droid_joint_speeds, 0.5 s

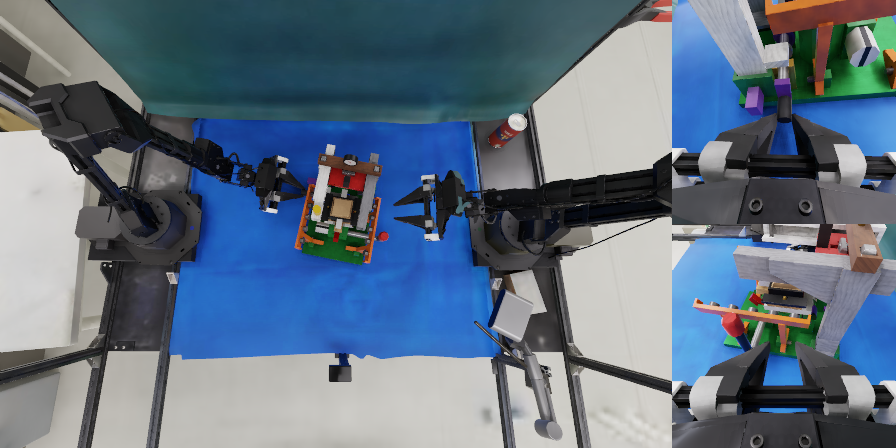R joints -13 -17 74 -22 -35 14, 30 -151 128, 0 91 -42, 100 0 1, 28. L joints 34 19 57 46 -51 1, 106 102 34, -7 -87 -49, -97 17 -18, 16. Camera -147 15 801, 21 -2 -98, 2 -100 2

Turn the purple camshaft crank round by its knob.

[0.00, 0.00, 0.00, 0.00, 0.00, 0.00, 0.56, -0.08, -0.08, 0.06, -0.08, 0.02, 0.00, 1.00]
